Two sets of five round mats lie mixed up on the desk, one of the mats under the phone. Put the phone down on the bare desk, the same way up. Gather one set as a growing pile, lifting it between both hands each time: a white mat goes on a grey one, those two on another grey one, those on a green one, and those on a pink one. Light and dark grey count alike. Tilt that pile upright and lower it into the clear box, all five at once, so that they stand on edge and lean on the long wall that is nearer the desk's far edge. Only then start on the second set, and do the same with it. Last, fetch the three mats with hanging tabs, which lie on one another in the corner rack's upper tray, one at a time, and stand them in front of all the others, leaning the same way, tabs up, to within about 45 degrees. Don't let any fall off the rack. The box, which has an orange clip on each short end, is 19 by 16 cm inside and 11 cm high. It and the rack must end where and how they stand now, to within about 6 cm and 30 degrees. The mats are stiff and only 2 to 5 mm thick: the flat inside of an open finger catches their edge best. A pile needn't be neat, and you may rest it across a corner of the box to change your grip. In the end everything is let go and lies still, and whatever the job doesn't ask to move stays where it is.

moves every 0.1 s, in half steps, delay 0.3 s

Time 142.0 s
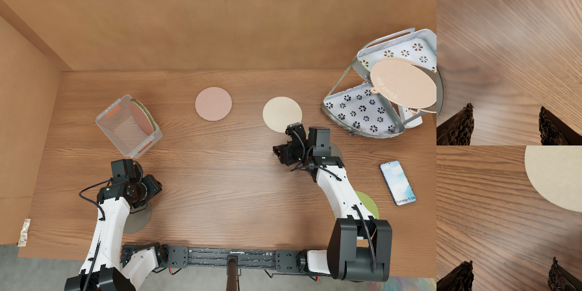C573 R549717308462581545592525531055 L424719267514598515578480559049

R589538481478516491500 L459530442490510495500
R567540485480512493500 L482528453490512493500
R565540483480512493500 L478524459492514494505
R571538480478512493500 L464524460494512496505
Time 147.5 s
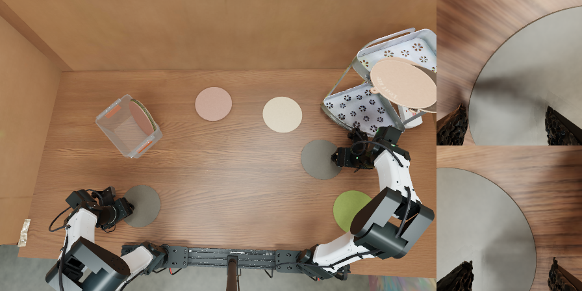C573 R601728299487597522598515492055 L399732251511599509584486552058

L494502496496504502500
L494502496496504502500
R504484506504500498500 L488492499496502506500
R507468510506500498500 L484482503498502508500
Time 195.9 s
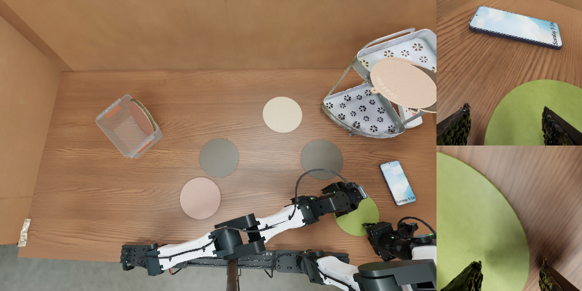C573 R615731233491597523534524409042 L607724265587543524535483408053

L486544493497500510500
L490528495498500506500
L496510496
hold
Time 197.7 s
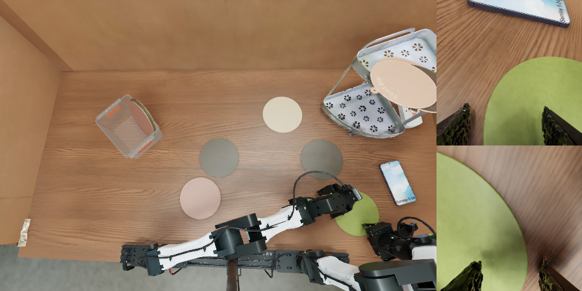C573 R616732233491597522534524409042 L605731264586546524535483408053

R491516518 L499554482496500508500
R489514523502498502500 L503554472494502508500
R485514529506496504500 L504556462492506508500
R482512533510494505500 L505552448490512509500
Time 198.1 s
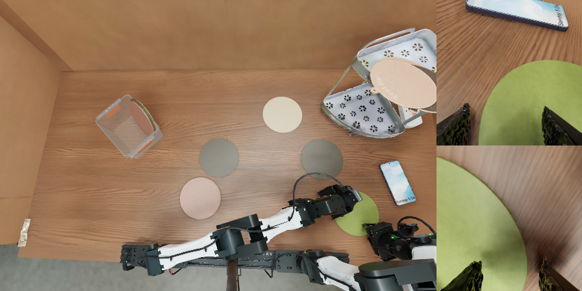C573 R616732233492597522531523408042 L606731263586544525535484408053

R480512537512492507500 L509548437488516509500
R478504545516492507500 L514530423488522507500
R479496551520492509500 L519512407486526505500
R483486555522492509500 L523490401486528503500
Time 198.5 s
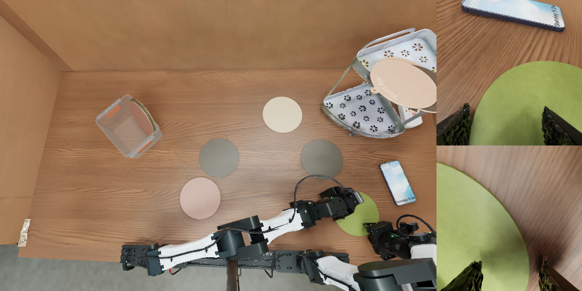C573 R616732234493597521531522408042 L607731262586544525535484408053

R485476555524494507500 L525468401486530501500
R489466557526494505500 L525450401486530497500
R491458557526494505500 L525436403486530495500
R487448557526492503500 L523428405488528493500
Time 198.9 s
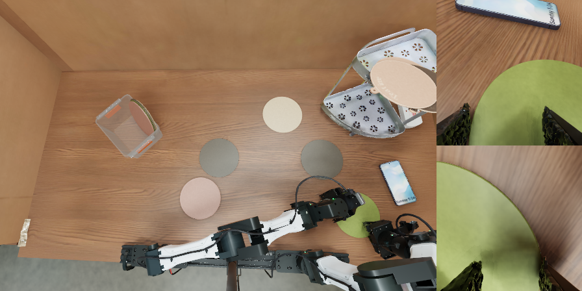C573 R616732234493597522532523408042 L607731261586545524534485407053

R487442559526492501500 L519418407487526489500
R473438559528490501500 L509408411487524487500
R463438562528488501500 L500398416489520485500
R441442565528486503500 L484392425489516481500
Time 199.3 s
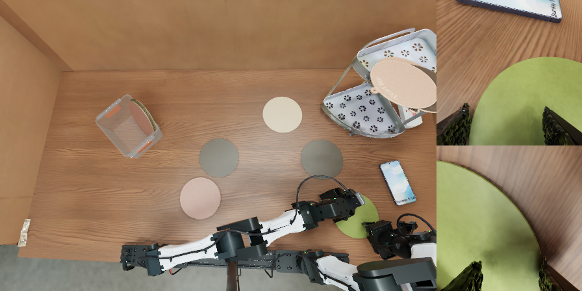C573 R614730234490597521531523408042 L605731260584550524535485408054

R421450564528484507500 L470388431491514478500
R401466563529484511500 L459398434489512481500
R393476562529484513500 L455406438489510481500
R413480559527490515500 L477412437491512480500
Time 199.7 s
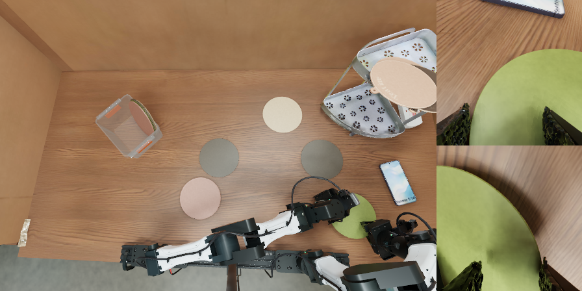C573 R609724235491598520536522410042 L597728260582550527539485409054

R411480559527490515500 L479412437491514478500
R403480561529490517500 L471414437491512476500
R407480557529492517500 L477416435489514479500
R403478557527494519500 L475416435489514479500
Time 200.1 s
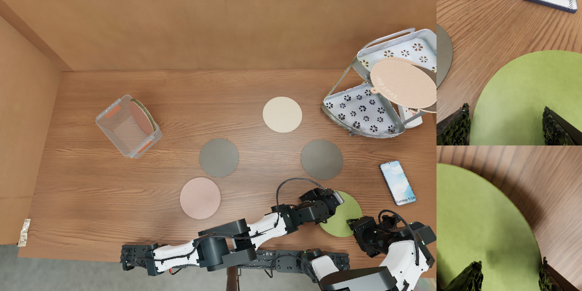C573 R598724237489598519543522412042 L585726261580550532545485412054

R397478559527492521500 L471420435491514476500
R397478557527492521500 L473424435489516477500
R393478554527494523500 L473428433489516477500
R387476554525494525500 L469430434489516477500
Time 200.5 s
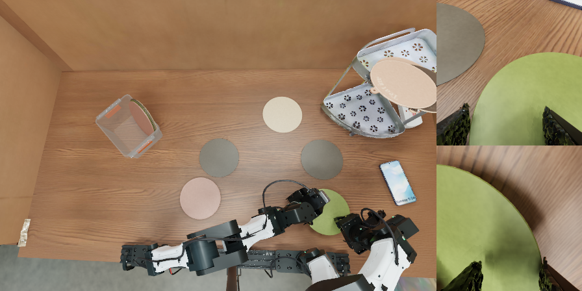C573 R587724239488597519549522415042 L572725263578549539551485416054

R397474551525494525500 L482432431489518479500
R394474549523494527500 L485434433489520477500
R388474550521494527500 L480436431487520477500
R380472550522492529500 L474442431487520477500
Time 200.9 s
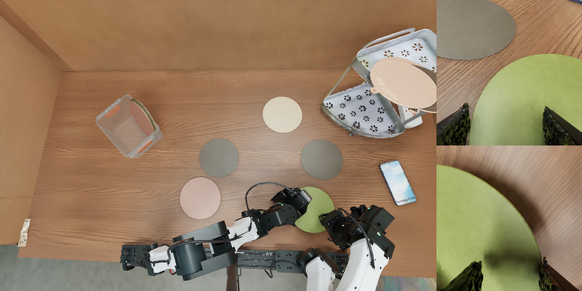C573 R575723242487597519554523419042 L558724264575549545558485420054

R380470548522494529500 L478442431487522477500
R382468548520494531500 L485444433487522475500
R382466550520494531500 L487444435487522475500
R380466548518494531500 L487446435487522475500
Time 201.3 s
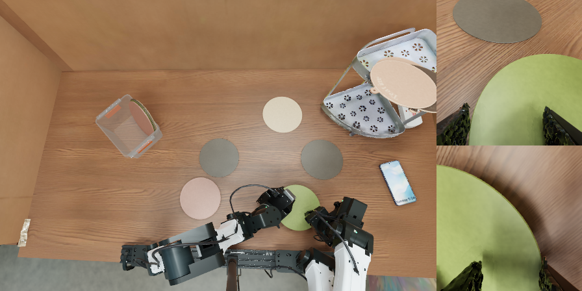C573 R562723244486597518562522425042 L543724265571548552565485425054

R378466544516492529500 L487450437487524475500
R380474542514490529500 L491466436487524477500
R384484542512488529500 L497484438485526477500
R400490537512490529500 L515496435485530479500
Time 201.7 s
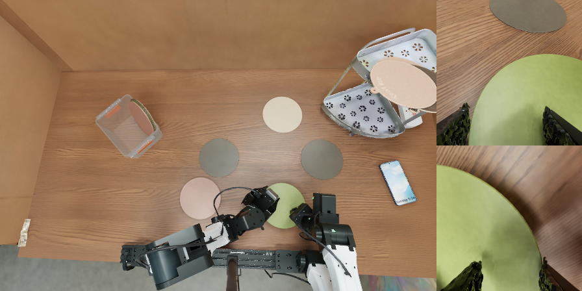C573 R550724247485597518568523431042 L529724266566548558571485431054

R412492533514490529500 L531502432485534481500
R439496521509492522500 L535512442487528485500
R457500514507492518500 L530522454488522491500
R463490516509492518500 L536512456488524491500
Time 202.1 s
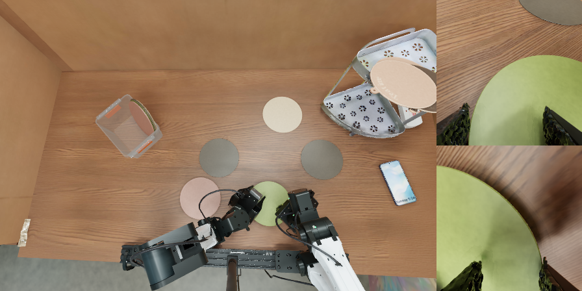C573 R542728249484597517571524434042 L521727267563546562574485435054

R474490507507492514500 L524504469492518492500
R482490499503492510500 L515494481494512492500
R488492495502492508500 L508494492498508494500
R494496492502494504500 L502492498498504496500
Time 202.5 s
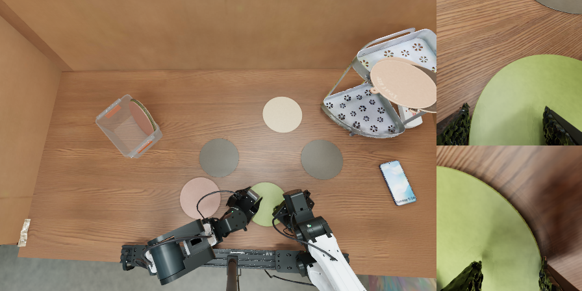C573 R541730249483597517572524434042 L520730266563548561574485435054

R497496490500494504500 L498492506500500496500
R499498490 L495494510
R501496488 L491492511
R505492488500498502500 L489490515500496498500
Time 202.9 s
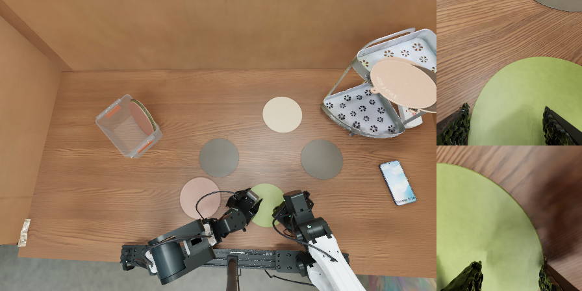C573 R541730248482597516573524436042 L520730265565548559573484433054

R507488488 L485488517
R507486490 L487484517
R504486492502500502500 L489480517
R500490494 L495478512
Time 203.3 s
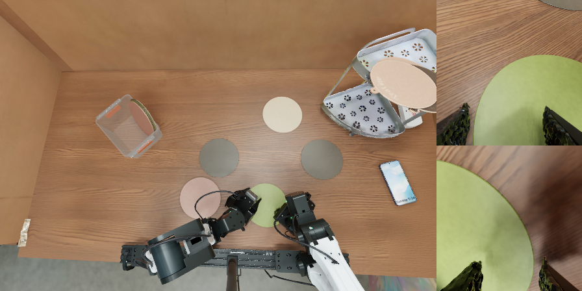C573 R543730246483597515573523435042 L518731266564548560574484434054

R496492498 L499478510
R496494498 L500480508
R496494498 L500480508
R496494498 L500480508
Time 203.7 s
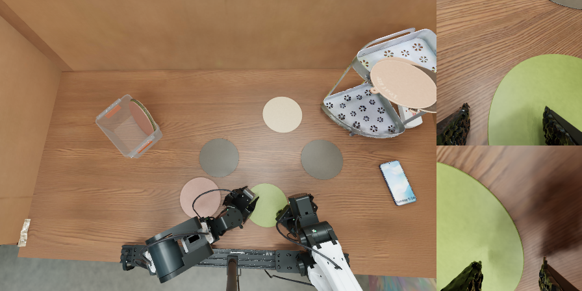C573 R544729245483597515573523435042 L517731267563549560574484435054

R496494500 L501478510
R496496500 L502482508
R496498500 L502490504
hold
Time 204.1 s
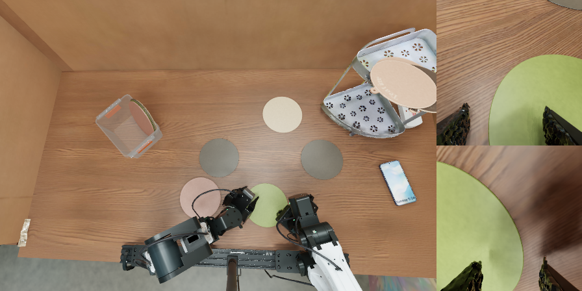C573 R544729245483597516572523435042 L517729267564548560574483435054

hold
hold
hold
R500490506 L510482505502498498500
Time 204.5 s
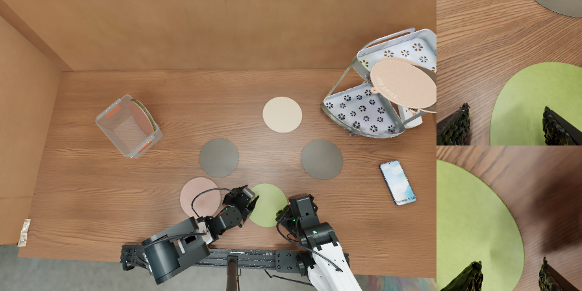C573 R544729245482597515572524435042 L517729268564548560574483435054

R501482512502500502500 L519466511504498494500
R522472533506498502500 L543460528504498494500
R541466558510496501500 L566466543502498496500
R549468560508492500500 L571470548
R553478557506484498500 L571472550500498494500
R557484557506482498500 L569486549498498500500
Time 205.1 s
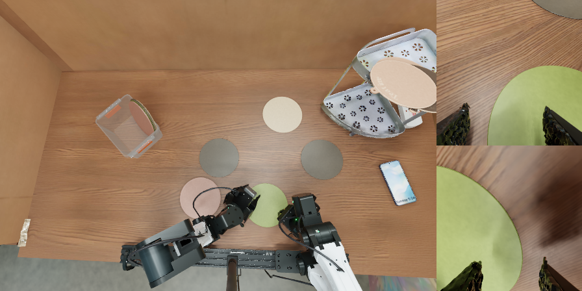C573 R548725249482597518569525432042 L522725271563549560574484435054

R561484563508482498500 L573492550496498500500
R545486552508482498500 L558496537
R549488554510484497500 L558498539498498498500
R557490557508486498500 L564504543496498500500
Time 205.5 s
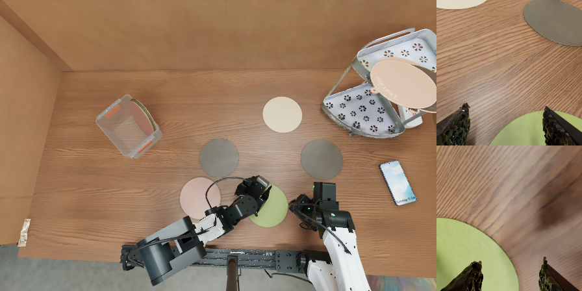C573 R558724256482597516570524433042 L531721278563549561575484436054

R570490567508488498500 L575502550496496500500
R551490553508488498500 L560498539
R553492551506488498500 L560500541496496498500
R561494555504488498500 L566506547494496500500
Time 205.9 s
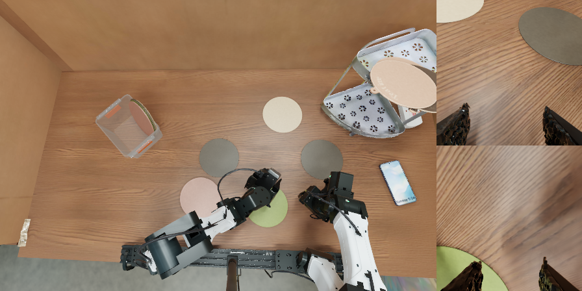C573 R565723262482597516572524435042 L539721284561551560576484437054

R573496562502490498500 L577506556494496498500
R552498543502490500500 L560504543496496496500
R552498543504490500500 L558506541496496496500
R558498547502490500500 L564510543494496498500
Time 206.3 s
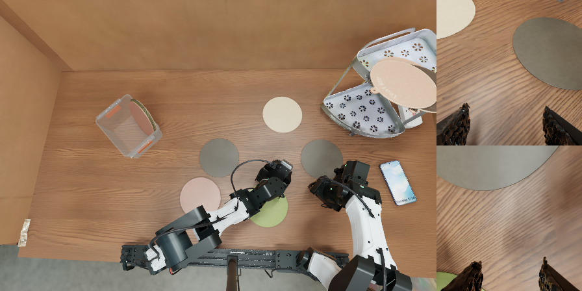C573 R576723272483597517574524437042 L550719291560553560576485437054

R571500558504490500500 L575512552494494498500
R554502545504492500500 L558510541496494496500
R552504543502492500500 L558512541496494496500
R556504545502492500500 L560518543494494498500
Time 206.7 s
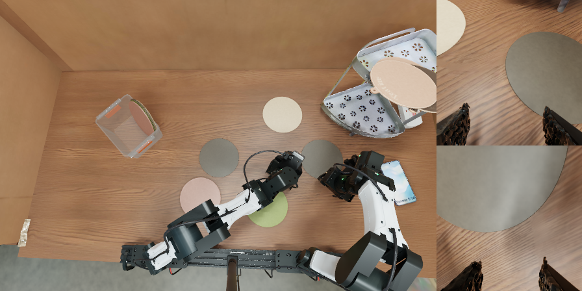C573 R585723279482597517575524439042 L559719298559555560577485438054

R563506551504492500500 L564518547494494498500
R556508545504494500500 L556518541496496498500
R544512536502494500500 L546520534496496496500
R536514530502494500500 L537524526496496496500
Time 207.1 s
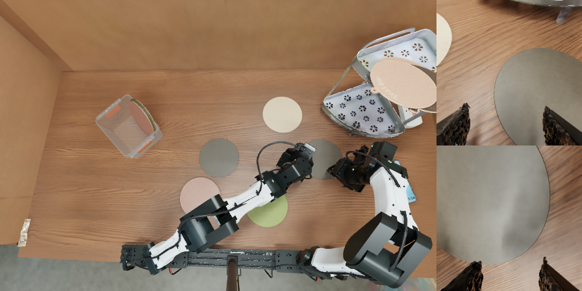C573 R593723285482597516576524440042 L567719303557557559578485439054

R531514522 L531528522496496496500
R527514519 L525530519496496498500
R523512517 L521528515
R512514507 L514528509
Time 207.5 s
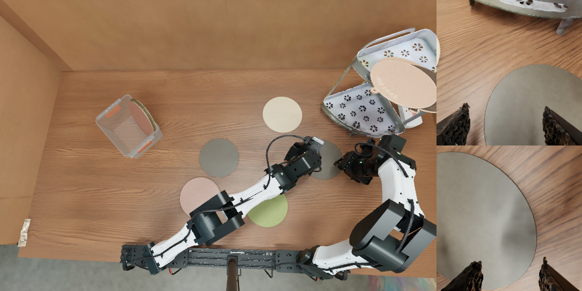C573 R598724290482597517578524442042 L572719307557557559578484440054

R506514500 L508530506
R502518492498498502500 L504534504
R499520488496498504500 L504536502496496500500
R497520488496498504500 L500540502494496500500
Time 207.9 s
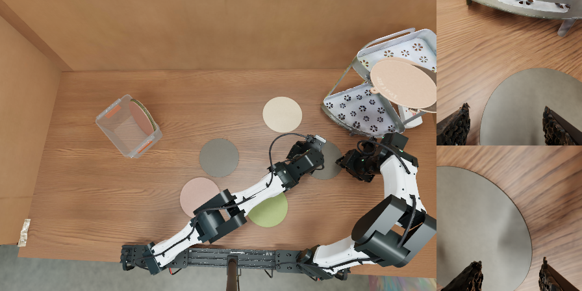C573 R600725291482597517578524442042 L574721308557557559578484440054

R499520490 L500540502494496500500
R499520490 L502540500494496500500
R500518492 L502540500494496502500
R500518492 L502540500
R500518492 L504530502
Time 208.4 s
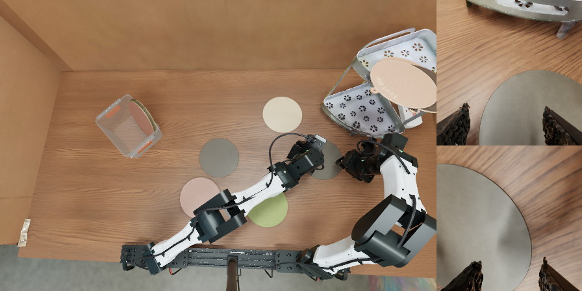C573 R600725291482597516578524442042 L574721308557557559578484440054

R500516492 L506508502
R500510496 L508486504
R500504500 L506482504
L502490502
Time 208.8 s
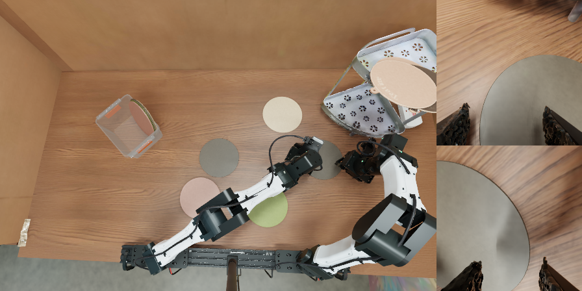C573 R600727289481597515578524442042 L573727308555560558580483442054

L500496500
L500496500
L500496500
L500496500
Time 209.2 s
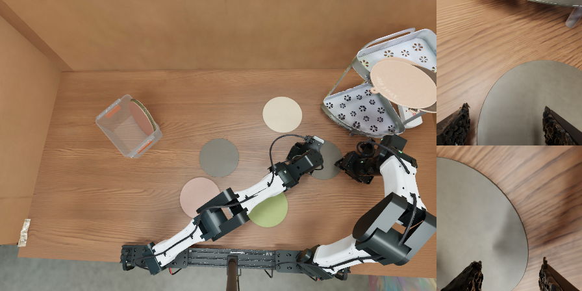C573 R600728290481597515578525443042 L574726308556559559579483442054

hold
L500496500
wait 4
R498506500 L498504500
R498512498 L496512500
R496514496 L494518498
R496514496496500502500 L492526496
R496512498 L488538495498500506500
R496510500 L484546495496500508500
R498506502 L482550493496500508500
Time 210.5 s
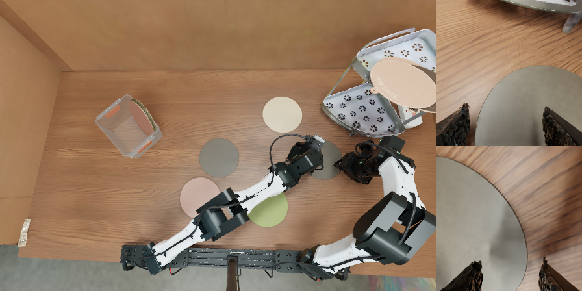C573 R599730289480597515578525443042 L575724309557556559579482442054

R496504502 L482550493496500508500
R496502500 L480552493495500510500
L482550493495500510500
L482548493495500510500
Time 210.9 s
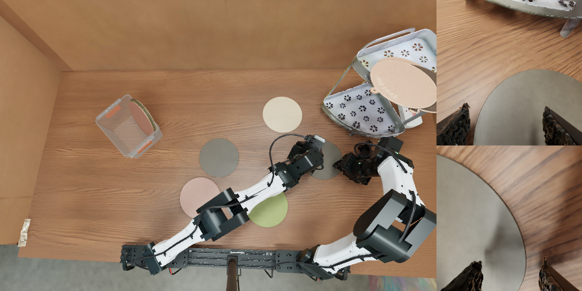C573 R599731289480597514578525443042 L575724309558556560579481441054

L482548493494500508500
L482548493495500510500
L484544495496500508500
L488532497496500506500
L492520500
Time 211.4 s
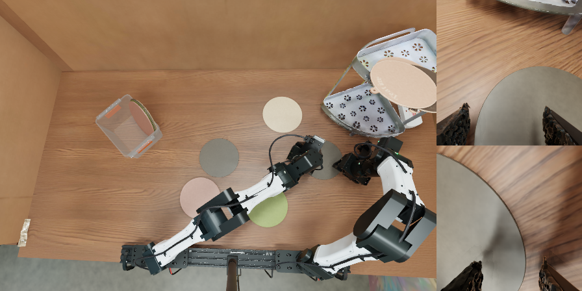C573 R599732289480597514578525442042 L574727308557558559579482442054

L496508502
hold
hold
hold
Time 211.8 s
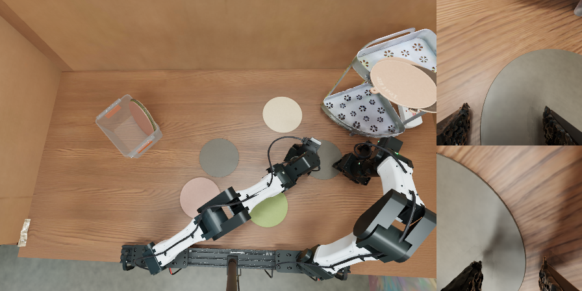C573 R599732289480597514578525442042 L573730308555560559580483442054

hold
R498504502 L506518494
R494510506 L510536491
R492512506 L511536489
R490512505 L511532485
R486514505 L511536483
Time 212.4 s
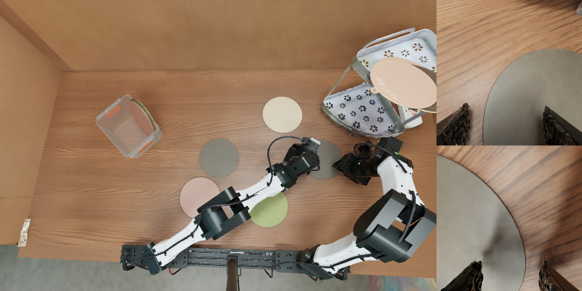C573 R599732289480597515577525442042 L573731309556558559580483442054

R482516507 L513540481
R480514509 L519542477496504502500
R477514511500496504500 L521542471494506502500
R473514513500494506500 L524542465492508500500
